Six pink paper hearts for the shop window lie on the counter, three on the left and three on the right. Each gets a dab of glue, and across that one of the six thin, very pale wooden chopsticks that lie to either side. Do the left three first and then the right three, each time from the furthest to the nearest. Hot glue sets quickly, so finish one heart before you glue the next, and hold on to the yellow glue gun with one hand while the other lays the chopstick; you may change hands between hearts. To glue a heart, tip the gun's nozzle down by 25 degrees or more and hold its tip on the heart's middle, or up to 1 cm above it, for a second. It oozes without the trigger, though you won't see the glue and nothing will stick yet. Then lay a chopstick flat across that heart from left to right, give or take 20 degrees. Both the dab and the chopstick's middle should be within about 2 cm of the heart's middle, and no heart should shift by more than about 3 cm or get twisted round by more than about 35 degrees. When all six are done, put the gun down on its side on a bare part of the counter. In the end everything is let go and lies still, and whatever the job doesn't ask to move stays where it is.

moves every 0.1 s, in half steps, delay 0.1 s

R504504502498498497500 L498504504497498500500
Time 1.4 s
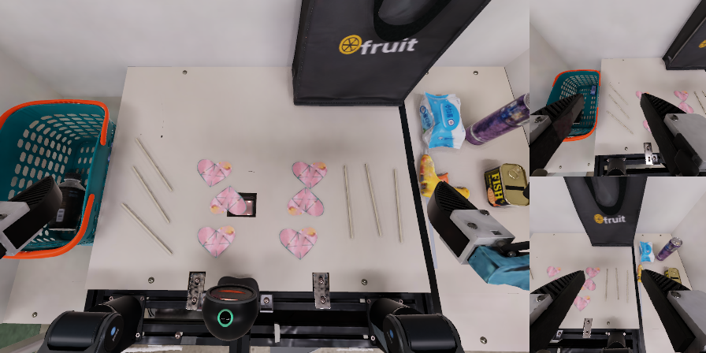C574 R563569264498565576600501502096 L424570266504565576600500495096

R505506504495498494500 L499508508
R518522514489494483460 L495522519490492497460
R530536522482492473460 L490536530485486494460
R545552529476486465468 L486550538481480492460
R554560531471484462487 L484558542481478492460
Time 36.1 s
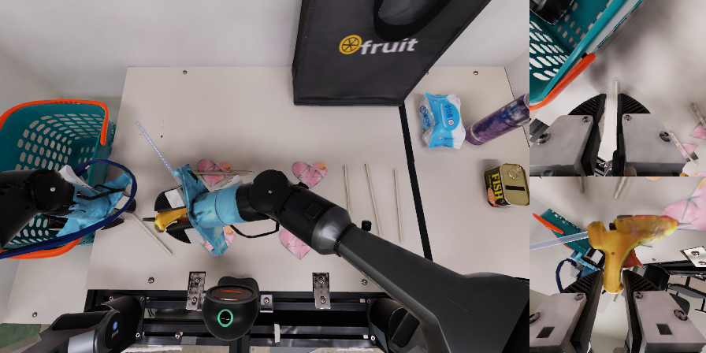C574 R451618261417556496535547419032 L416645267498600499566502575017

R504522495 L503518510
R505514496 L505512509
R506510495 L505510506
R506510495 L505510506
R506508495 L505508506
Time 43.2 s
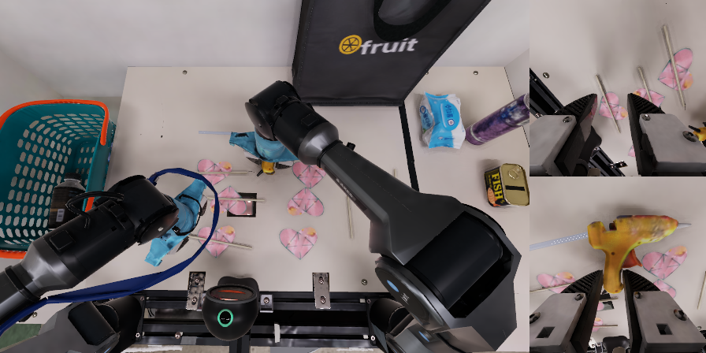C574 R501638296498600504597503477032 L460635261493600504552501585049

L520492540514536505500
L517492535514532505500
L516492533514530505500
L518490534512530503500
L516490531511526501500
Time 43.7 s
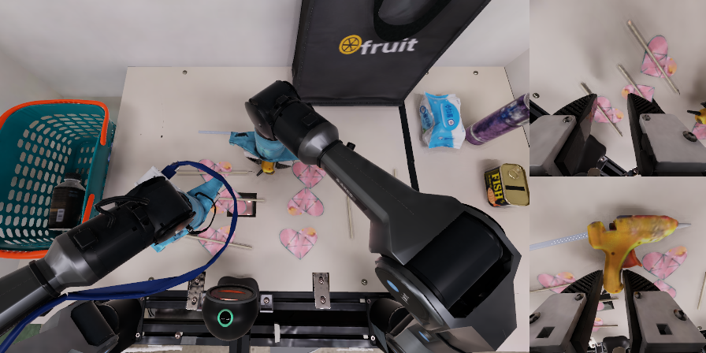C574 R501638296498600505597503477032 L464635266491599512570498572049

L515490529511524501500
L514492527511524501500
L514490527512524503500
L515490526510522503500
L513490523508518501500
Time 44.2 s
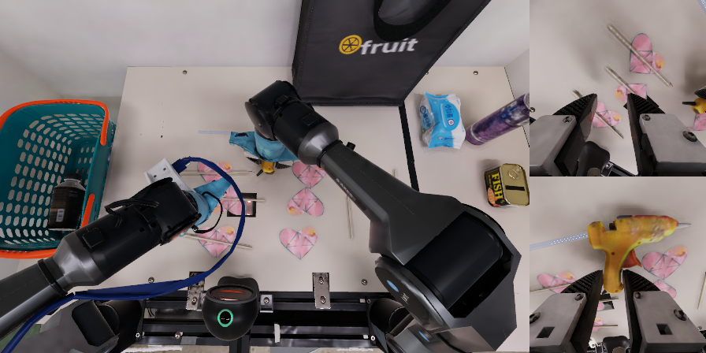C574 R501638296498600505597503477032 L466635269492598517579496561049

L510490520508516501500
L508490517507510500500
L505490514506508501500
L503492513506506501500
L504492512506506501500
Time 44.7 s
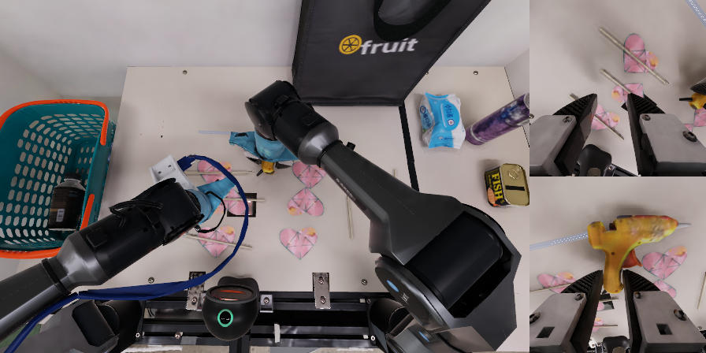C574 R501638296498600505597503477032 L466635270492598519582495558049

L504492512506504501500
L503492510
L503494508
L501496504
hold
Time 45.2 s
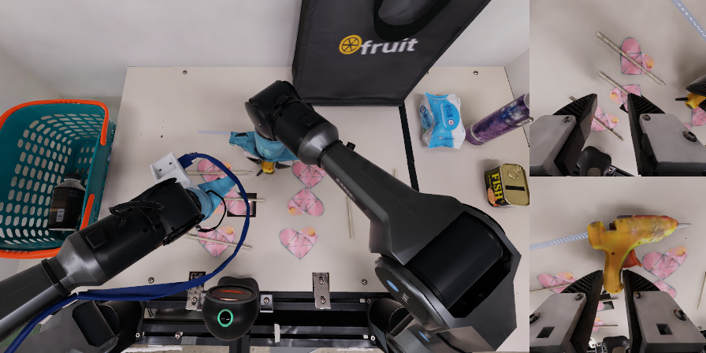C574 R501638296498600505597503477032 L467634271492597521583494556049

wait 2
R501506502
R501512502499500498490
R501524502496500495490
R503532500492500493490
R503532500494500495490
R503530498495500494490
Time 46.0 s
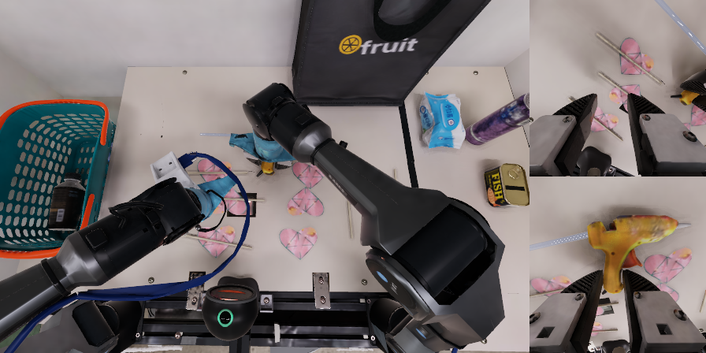C574 R501643297500600502597500477032 L467634271492597521583494556049

R503520498
R503514498
R502506499
hold
hold
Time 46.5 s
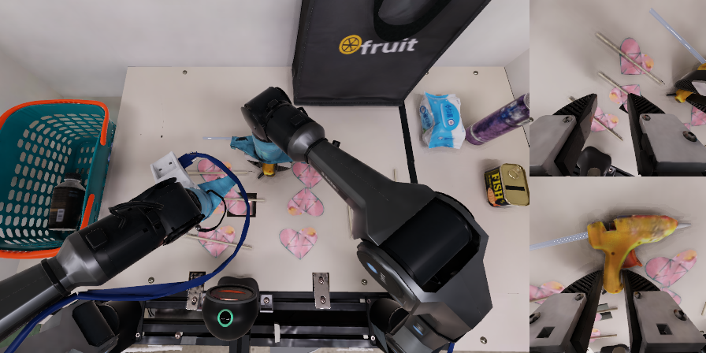C574 R502645297502600501597498477032 L467634271492597521583494556049

hold
R502500499500502500518
R502496499500502500518
R502470499502500503515
R500444497508500507500
R508432491509498505500 L500500500500502500500
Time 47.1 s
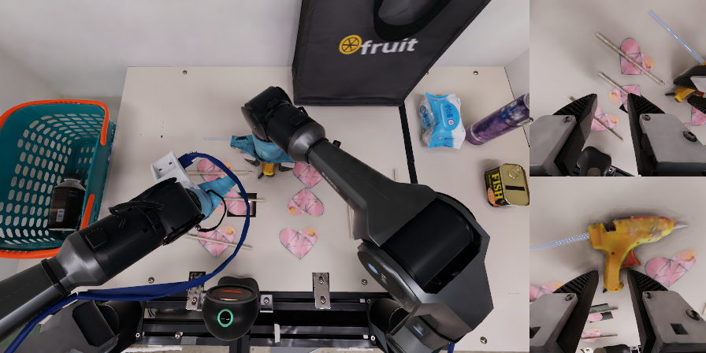C574 R502642298501600503597500477049 L467634271492597521583494556049

R516432488509498505500 L500500500500504500500
R541460468505494496500 L500500500504514502500
R563484451500492490500 L502500499507524502500
R558500458499492488500 L500502500507522502500
R561502458504492492500 L502502499508524504500
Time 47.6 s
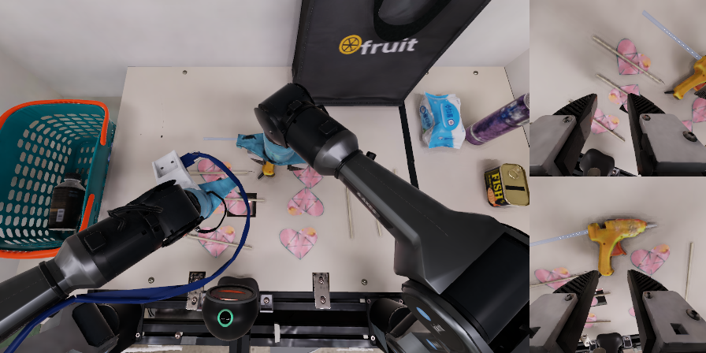C574 R510634291502600508598499479049 L467634272494597525588493547049

R564502458510490497500 L503502498508526504500
R571502455514490499500 L504502499509530505500
R554500469510492500500 L503502498505524504500
R557502469510492500473 L515500506505524504500
R563502464512490499473 L528500516508526504500
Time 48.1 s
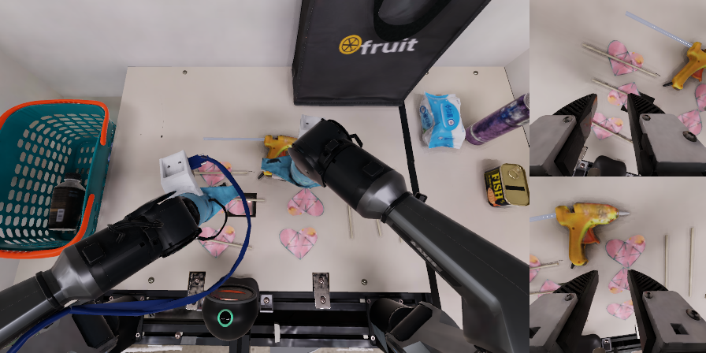C574 R520634284502599515599500484038 L468634273496595530594494533049

R574506456514490499484 L538500524511530504500
R557504469512492499500 L533500520508524504500
R557506469512492499500 L545502529507524502500
R560508464512490499500 L558502539508526504500
R571510455513490497500 L572502548510530503500
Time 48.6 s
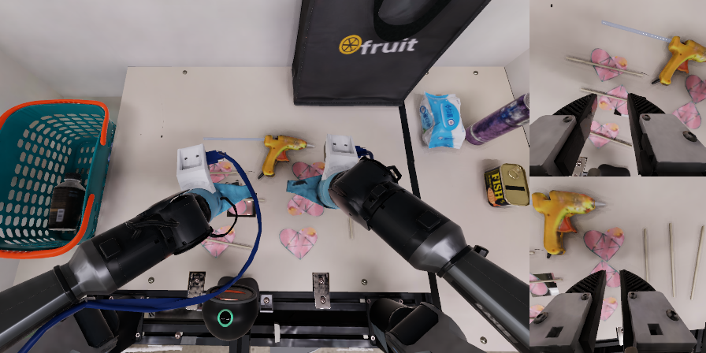C574 R533634276502597524599501490022 L475634279499593536598495517049

R556510465510492497500 L558502536507524502500
R551508471510492497500 L557504535507524502500
R551508471512492499500 L562506538508526504500
R553508467512492499500 L569508543509528505500
R542508473509492498500 L558506536508524504500
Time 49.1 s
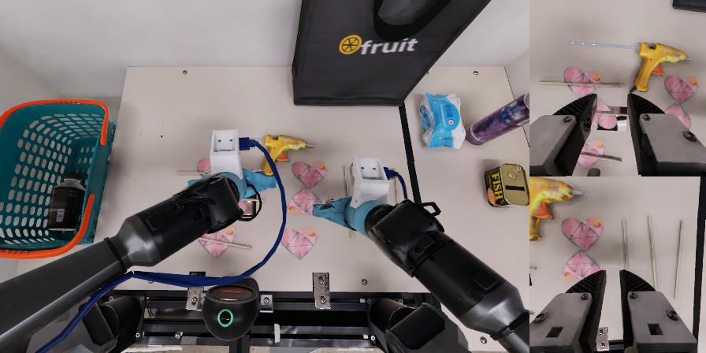C574 R545636269501595532600501495022 L488635288504591541600497499049

R529506482504494499500 L550504529507522502500
R520504490 L542504526505520504500
R514504492503498500500 L540504522504518502500
R508504491 L535504519504516502500
R505504491 L529504515504512502500
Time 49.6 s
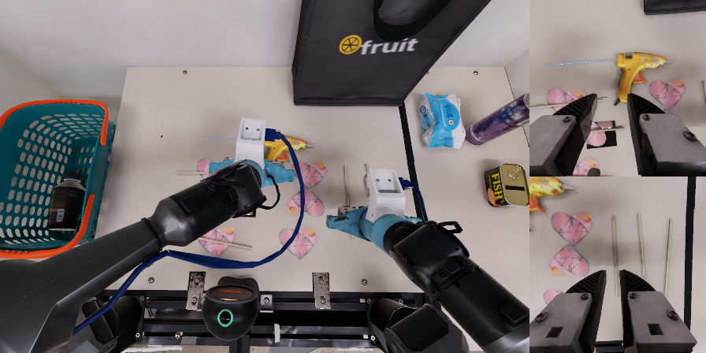C574 R549636266501594535600500497022 L496635294507590543599499486049

R507504492 L524504512503510500500
R507504492500498500500 L520502510503510500500
R505506494 L520502510503510500500
R504506495 L520502510503508500500
R502504496 L520502510503508500500
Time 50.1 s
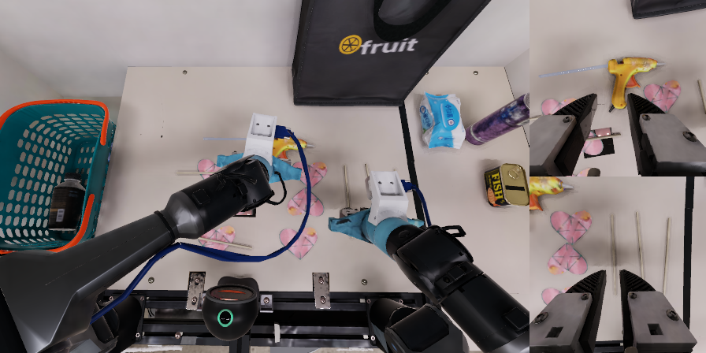C574 R549636266501593536600500498022 L499636296509589544598500480049

R502504496 L518502507502506499500
R504504495 L512502503
R501504494 L508502501
R499502496 L507502500
L504502499
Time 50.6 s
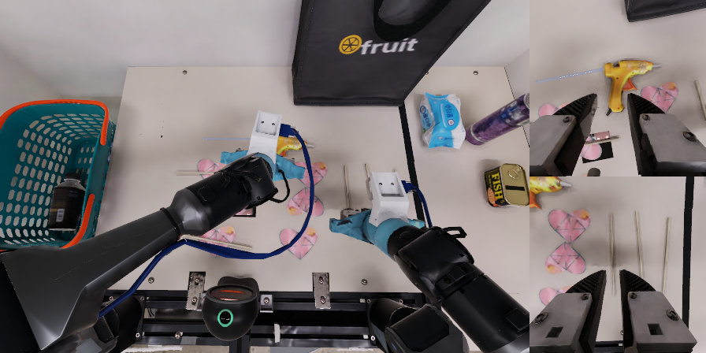C574 R550636266501593536600500499022 L500636297510589545598500478049

L504502499
L504502499
L504502499
hold
hold
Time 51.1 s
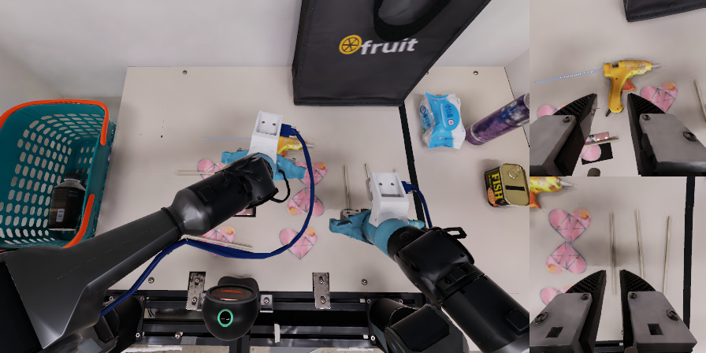C574 R550636265501593536600500498022 L501636298510589545597500478049

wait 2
L502508499
L502516499
L502530499
L498542497
L495546496
L494546495
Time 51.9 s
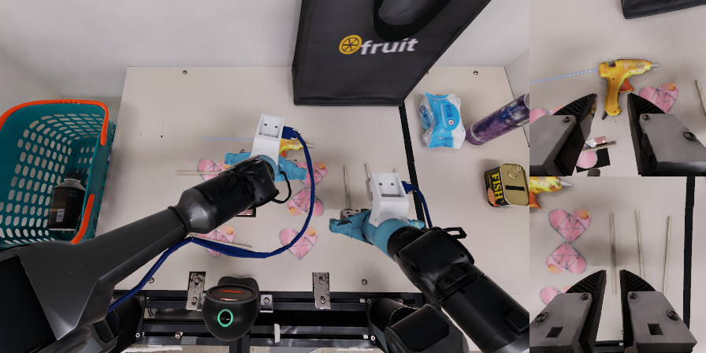C574 R550636265501593536600500498022 L502641298511589545597499477049

L495534496
L493524498
L493514498
L493510498
L490508497
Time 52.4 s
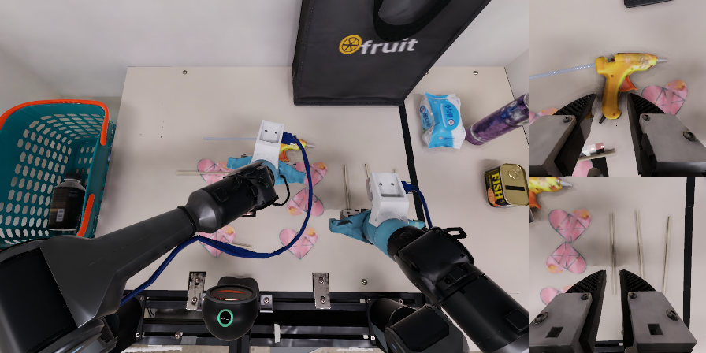C574 R550636265501593536600500498022 L503645298512589545597499477049

L490508497
L490508497
L490508497
L493504498500500503460
L496500498500500503460
L497484500501500502465
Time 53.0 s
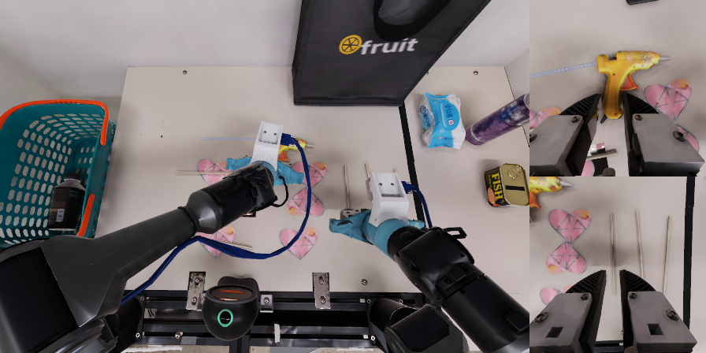C574 R550636265501593536600500498022 L502645297511589545597500477032

L497472500501500502469
L494464502502504503469
L494456505504510505469
L493452510509520508490
L492452519513530513490
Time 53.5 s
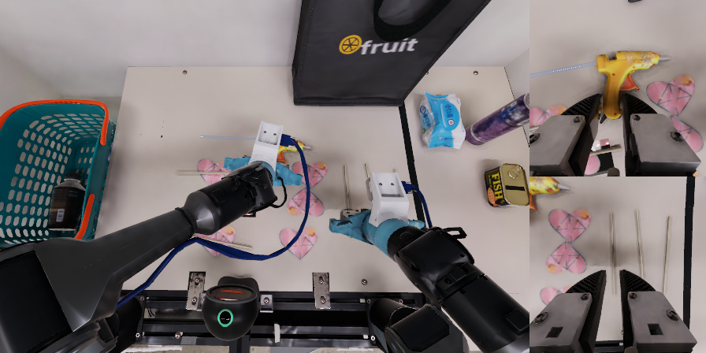C574 R550636265501593536600500498022 L500643297509589544596505472031

L491452522518536517490
L487454523519540521490
L487454523520540523490
L490454523520542523490
L494454522519542521490
